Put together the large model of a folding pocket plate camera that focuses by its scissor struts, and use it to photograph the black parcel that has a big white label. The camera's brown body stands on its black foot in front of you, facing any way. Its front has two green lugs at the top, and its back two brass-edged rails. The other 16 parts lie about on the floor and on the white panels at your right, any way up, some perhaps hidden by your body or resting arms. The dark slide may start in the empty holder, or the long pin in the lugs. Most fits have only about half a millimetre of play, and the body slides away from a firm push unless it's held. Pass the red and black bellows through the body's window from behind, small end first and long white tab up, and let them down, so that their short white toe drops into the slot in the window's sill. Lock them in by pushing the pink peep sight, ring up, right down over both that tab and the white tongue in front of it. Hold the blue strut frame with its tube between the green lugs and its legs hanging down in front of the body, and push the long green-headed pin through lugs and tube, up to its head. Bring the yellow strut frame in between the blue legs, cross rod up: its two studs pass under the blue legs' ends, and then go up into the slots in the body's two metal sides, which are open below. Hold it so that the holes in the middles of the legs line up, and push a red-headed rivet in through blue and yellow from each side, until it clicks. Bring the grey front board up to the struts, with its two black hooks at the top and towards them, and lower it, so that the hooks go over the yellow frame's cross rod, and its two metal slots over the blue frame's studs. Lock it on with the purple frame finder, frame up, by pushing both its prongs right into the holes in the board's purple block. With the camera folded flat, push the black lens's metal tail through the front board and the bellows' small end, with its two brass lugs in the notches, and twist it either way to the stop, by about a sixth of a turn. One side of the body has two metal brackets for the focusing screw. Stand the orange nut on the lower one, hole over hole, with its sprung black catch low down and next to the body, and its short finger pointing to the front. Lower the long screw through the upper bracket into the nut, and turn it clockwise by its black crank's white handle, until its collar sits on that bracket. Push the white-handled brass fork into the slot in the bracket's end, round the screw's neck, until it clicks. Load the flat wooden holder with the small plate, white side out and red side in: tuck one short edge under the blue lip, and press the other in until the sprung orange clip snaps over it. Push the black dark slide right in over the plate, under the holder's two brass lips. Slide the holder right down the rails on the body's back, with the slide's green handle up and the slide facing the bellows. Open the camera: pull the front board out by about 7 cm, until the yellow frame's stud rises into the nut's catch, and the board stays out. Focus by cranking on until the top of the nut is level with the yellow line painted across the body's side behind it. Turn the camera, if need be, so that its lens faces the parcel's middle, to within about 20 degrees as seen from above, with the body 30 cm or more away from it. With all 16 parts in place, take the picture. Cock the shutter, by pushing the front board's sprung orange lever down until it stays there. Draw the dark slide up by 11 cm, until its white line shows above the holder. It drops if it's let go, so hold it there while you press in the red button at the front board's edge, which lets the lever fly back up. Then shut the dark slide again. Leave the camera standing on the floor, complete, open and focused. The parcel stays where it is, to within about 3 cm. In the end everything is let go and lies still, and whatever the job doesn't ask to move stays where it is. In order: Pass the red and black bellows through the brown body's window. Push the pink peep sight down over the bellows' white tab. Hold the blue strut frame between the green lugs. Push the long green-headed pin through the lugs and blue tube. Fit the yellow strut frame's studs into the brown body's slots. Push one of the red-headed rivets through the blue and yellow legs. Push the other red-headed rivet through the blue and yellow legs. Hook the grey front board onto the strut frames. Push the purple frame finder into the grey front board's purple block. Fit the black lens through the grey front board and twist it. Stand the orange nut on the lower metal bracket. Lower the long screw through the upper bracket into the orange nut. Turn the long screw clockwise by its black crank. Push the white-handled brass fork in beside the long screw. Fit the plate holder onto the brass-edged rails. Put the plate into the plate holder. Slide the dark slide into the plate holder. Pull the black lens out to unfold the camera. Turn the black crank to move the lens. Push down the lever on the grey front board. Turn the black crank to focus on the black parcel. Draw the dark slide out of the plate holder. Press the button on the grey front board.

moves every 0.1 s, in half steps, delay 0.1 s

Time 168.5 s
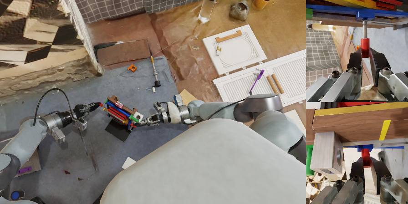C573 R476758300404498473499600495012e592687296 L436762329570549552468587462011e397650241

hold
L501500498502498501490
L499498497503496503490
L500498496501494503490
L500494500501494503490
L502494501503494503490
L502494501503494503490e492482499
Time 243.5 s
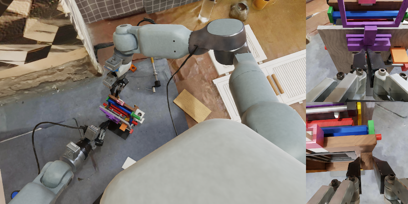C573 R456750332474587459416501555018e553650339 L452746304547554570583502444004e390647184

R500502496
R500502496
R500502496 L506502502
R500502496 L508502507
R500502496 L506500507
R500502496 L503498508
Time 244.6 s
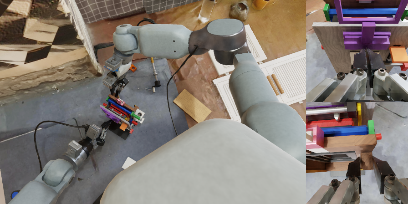C573 R456750332474587459416501555018e553650339 L453747305547555569583501444003e390647185

R500502496 L507492509
R500502496 L507492509
R500502496 L507490509
R500502496 L507490509
R500502496 L507492509
R500502496 L507492509
R500502496 L507490509
R500502496 L507490509
R500502496 L507490509
R500502496 L507490509
R500502496 L507490509
R500502496 L500496500
R500502496 L494500493500500500500
R500502496 L483492473
R500502496 L474482459
R500502496 L463480448497502503540
R500502496 L463480444495504507540
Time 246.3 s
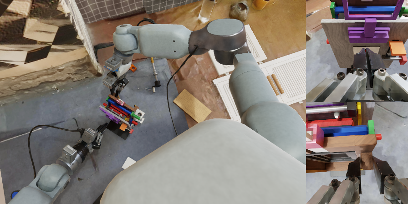C573 R456750332474587459416501555018e553650339 L448745298547556569582501443013e389642180

R500502496 L463480453495502507540
R500502496 L458496461491504511524
R500502496 L449514462486508518512
R500502496 L450514469488508519500
R500502496 L449514471488508519500
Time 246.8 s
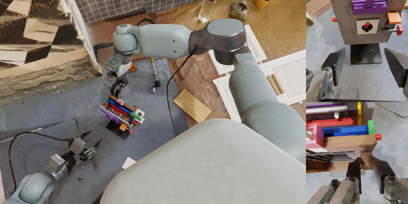C573 R456750332474587459416501555018e553650339 L436745286542567561579506439055e389633173

R500502496 L445518467487510521500
R500502496 L447514472489508517500
R500502496 L445514471488506519500
R500502496 L439518464485508522500
R500502496 L447514470488508519500
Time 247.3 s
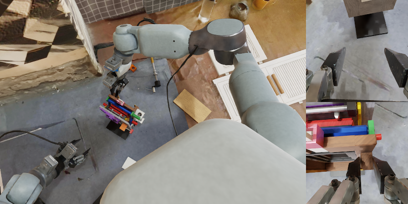C573 R456750332474587459416501555018e553650339 L423751277534581547572510431055e389629171

R500502496 L446514474489508517500
R500502496 L441518465485508520500
R500502496 L443516470488506519500
R500502496 L446516469488506519500
R500502496 L440520462485508520500
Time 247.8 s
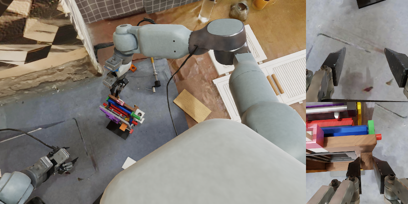C573 R456750332474587459416501555018e553650339 L409755269523591536564513424055e389627170

R500502496 L446516467486508518500
R500502496 L446516467486506518500
R500502496 L443518464485508520500e503508497
R500502496 L449518466486508518500e503510497
R500502496 L450518469489506517500
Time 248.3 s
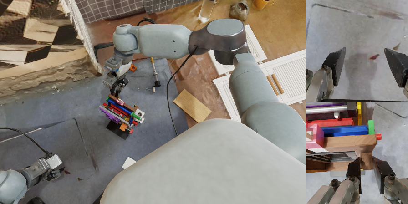C573 R456750332474587459416501555018e553650339 L395759260509597522555514418055e389628170

R500502496 L446522463485508520500
R500502496 L452520465486508518500
R500502496 L453518468487508516500
R500502496 L443520464485508520500
R500502496 L449518466486506518500
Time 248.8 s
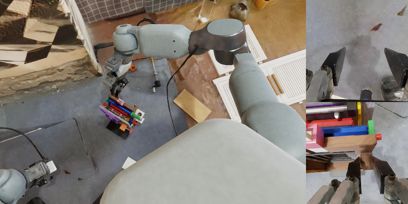C573 R456750332474587459416501555018e553650339 L381764250492599510546512412055e389629172

R500502496 L453518468487508516500
R500502496 L443520464485510520500
R500502496 L450518464486506518500
R500502496 L452518465486506518500
R500502496 L444520462485508520500
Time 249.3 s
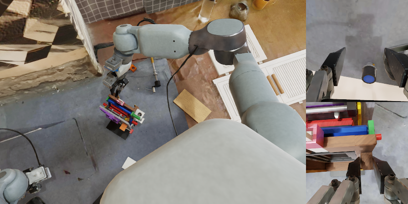C573 R456750332474587459416501555018e553650339 L368768242476597499538508408055e388632174

R500502496 L452518465487508516500
R500502496 L448518464484508517500
R500502496 L446518463485508520500
R500502496 L453518468487506516500e504522506
R500502496 L473512476492502510500e504516500
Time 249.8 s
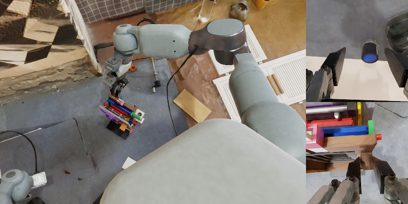C573 R456750332474587459416501555018e553650339 L354772234460591489530502405055e388635178

R500502496 L480510481495502507500
R500502496 L475510481493504508500
R500502496 L475510481493504508500
R500502496 L481508484495502507500
R500502496 L483506484495502507500
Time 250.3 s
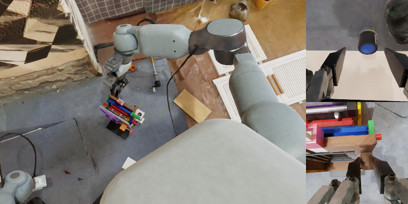C573 R456750332474587459416501555018e553650339 L349773230454588486527499404055e388638179

R500502496 L488508487496502505500
R500502496 L490508487496502505500
R500502496 L488506487496502505500
R500502496 L488506487496502505500
R500502496 L491504490
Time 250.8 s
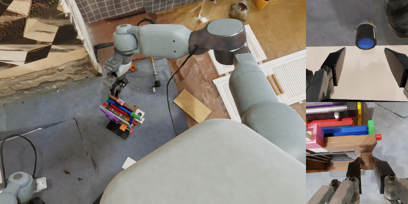C573 R456750332474587459416501555018e553650339 L346774228450585485525498403055e388639180

R500502496 L497504492
R500502496 L500502496e505508493
R500502496 L500502496e505508493
R500502496
R500502496
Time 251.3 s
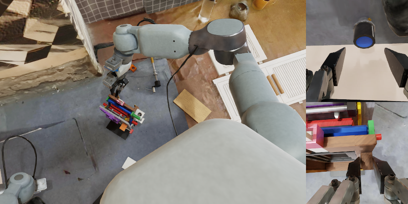C573 R456750332474587459416501555018e553650339 L345775227449585484525497403055e389640179

R500502496
R500502496
R500502496
R500502496
R500502496
R500502496
R500502496
R500502496
R500502496 L491518496498514499500
R500502496 L481538492498526499500
R500502496 L477548482498530499500
R500502496 L477548482498530499500
R500502496 L478540485497520501500
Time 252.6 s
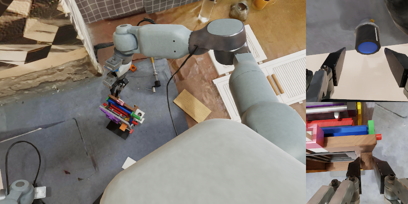C573 R456750332474587459416501555018e553650339 L341783227447585495504497400055e389642179

R500502496 L483532489497510501500
R500502496 L486528497
R500502496 L486526498
R500502496 L490518498
R500502496 L496508498
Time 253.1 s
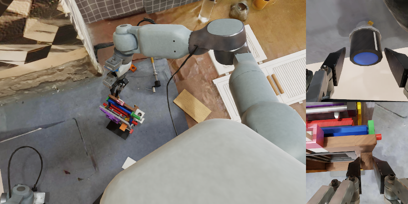C573 R456750332474587459416501555018e553650339 L337790226447585496500496400055e390646181

R500502496 L498502499500500500475
R500502496 L502502501503500499475
R500502496 L504502502503500499482
R500502496 L504502502500500500488
R500502496 L502502501500500500488
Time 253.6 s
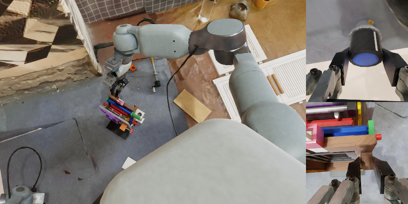C573 R456750332474587459416501555018e553650339 L337790225447585497500496400042e390645181

R500502496 L504502502500500500488
R500502496 L504502502
R500502496 L504502502
R500502496 L504474502
R500502496 L504444502
R500502496 L498414506
R500502496 L500402511
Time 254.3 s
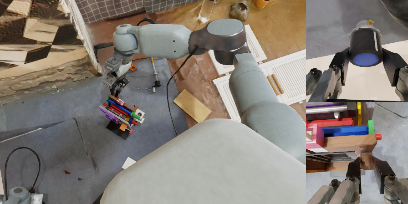C573 R456750332474587459416501555018e553650339 L337780223447584495500495400042e389641178

R500502496 L505438515
R500502496 L505480515
R500502496 L505498509
R500502496 L500498504
R500502496 L500498504
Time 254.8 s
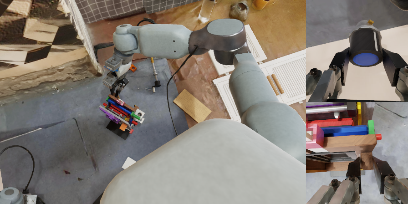C573 R456750332474587459416501555018e553650339 L337773225447585496500496400042e389634174

R500502496 L500498504
R500502496 L500498504
R500502496
R500502496
R500502496
R500502496
R500502496
R500502496
R500502496 L526498515503492488490
R500502496 L552496532505484476490
R500502496 L539492537507488483490
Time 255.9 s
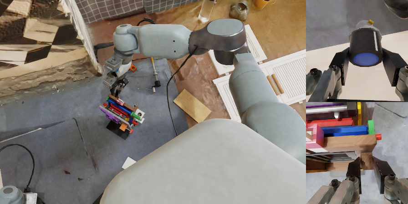C573 R456750332474587459416501555018e553650339 L343773227455589495506497400042e389634174

R500502496 L537490537507488483490
R500502496 L553494535505482476490
R500502496 L538492535505488483490
R500502496 L539494537507488483490
R500502496 L554496537505482476490
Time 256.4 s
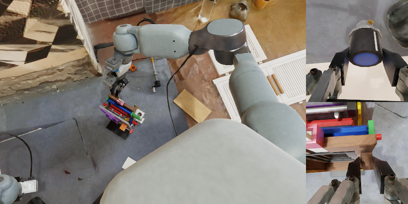C573 R456750332474587459416501555018e553650339 L354772234471596494518499402042e388634175

R500502496 L539494536505488483490
R500502496 L537492537507488483490
R500502496 L551494534505482478490
R500502496 L537496532504488484490
R500502496 L536494534507488483490
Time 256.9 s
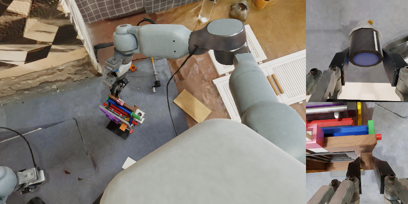C573 R456750332474587459416501555018e553650339 L368771243490599496530499405042e388635177

R500502496 L548494535507482477490
R500502496 L537496530505486483490
R500502496 L539496531505486483490
R500502496 L549496533505482478490
R500502496 L538498529505488483490
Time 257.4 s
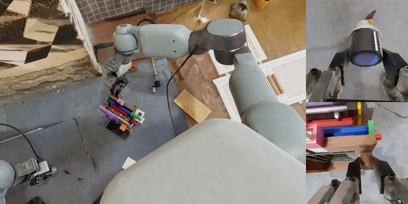C573 R456750332474587459416501555018e553650339 L380770252509600501544497410042e388638179

R500502496 L539498527503488482490e506520502
R500502496 L550496531505482476490e506524502
R500502496 L542498530505486483490
R500502496 L538500524502486484490
R500502496 L553498535505482476490
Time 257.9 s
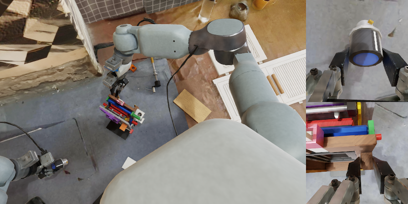C573 R456750332474587459416501555018e553650339 L392769259526596507554491416042e389642181

R500502496 L541498527505488483490
R500502496 L538500524503486482490
R500502496 L551496534505482476490
R500502496 L541500526505486483490
R500502496 L540500525503486482490
